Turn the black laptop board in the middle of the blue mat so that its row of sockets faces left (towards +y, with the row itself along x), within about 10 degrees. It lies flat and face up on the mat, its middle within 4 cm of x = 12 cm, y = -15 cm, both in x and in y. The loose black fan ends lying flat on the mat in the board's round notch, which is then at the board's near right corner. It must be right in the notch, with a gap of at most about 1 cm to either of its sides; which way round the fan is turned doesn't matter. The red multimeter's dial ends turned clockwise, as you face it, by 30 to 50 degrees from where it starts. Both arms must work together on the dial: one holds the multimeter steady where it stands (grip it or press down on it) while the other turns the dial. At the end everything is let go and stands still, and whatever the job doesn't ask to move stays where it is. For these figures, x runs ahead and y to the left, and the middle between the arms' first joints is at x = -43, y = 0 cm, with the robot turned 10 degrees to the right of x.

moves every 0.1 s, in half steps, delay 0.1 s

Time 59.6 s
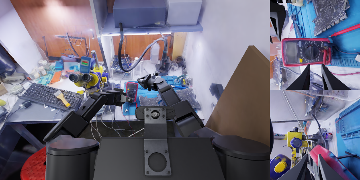C547 R501683445422530555532594494017e570665348 L484690416549563560485574434018e409658333

R487456507509498500500
R489456508511498501500
R489456508511498501500
R491460509508498502500
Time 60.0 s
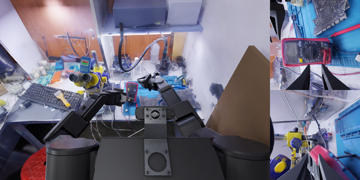C547 R502682445422530555533594494017e570665348 L484690416549563560485574434018e409658333

R492468507508498502500
R494482503
R494496499
R494498499
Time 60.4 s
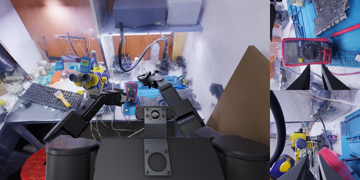C547 R501678446421528555532595498017e570664349 L484690416549563560485574434018e409657333

R496498498
hold
hold
hold
hold
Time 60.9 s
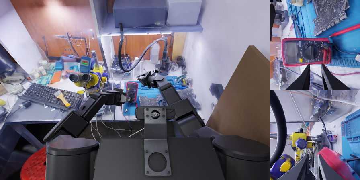C547 R501677446421528555532595498017e570664349 L484690416549563560485574434018e409657333

hold
hold
hold
hold
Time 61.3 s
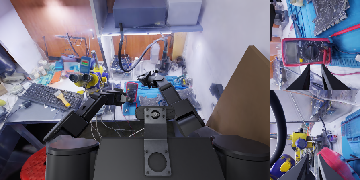C547 R501677446421528555532595498017e570664349 L484690416549563560485574434018e409657333

hold
hold
hold
hold
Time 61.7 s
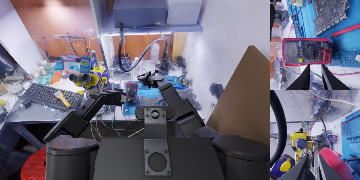C547 R501677446421528555532595498017e570664349 L484690416549563560485574434018e409657333

done
